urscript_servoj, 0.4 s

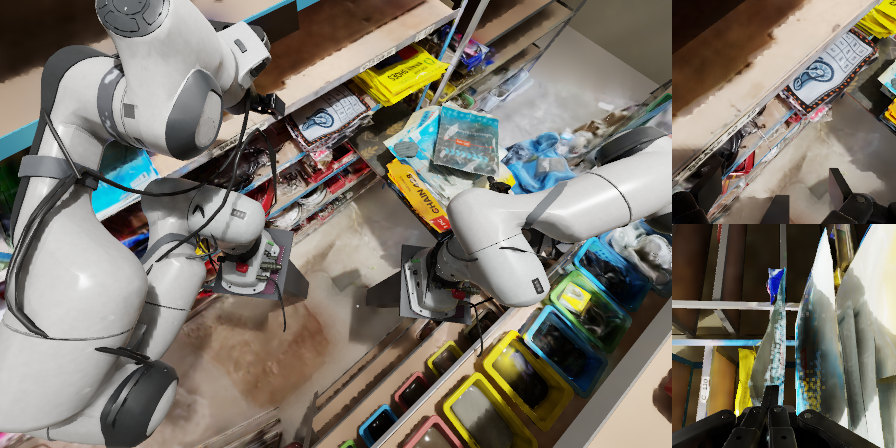R joints -61 62 -3 -120 100 90 -92, 420 -579 254, 95 29 -5, -5 -2 -100, 1. L joints -9 -89 -11 -168 -6 105 -11, 241 236 697, 45 0 -89, -1 -100 -1, 88. Camera -167 12 1167, 32 2 -95, 12 -99 2
servoj([-1.0728, 1.0844, -0.0586, -2.0868, 1.7383, 1.5644, -1.6064]) # right
rq_move(253) # right
servoj([-0.1524, -1.5472, -0.1956, -2.9257, -0.1006, 1.8406, -0.1963]) # left
rq_move(1) # left

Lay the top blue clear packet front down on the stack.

servoj([-1.0724, 1.0872, -0.0571, -2.0836, 1.7394, 1.5681, -1.6014]) # right
rq_move(255) # right
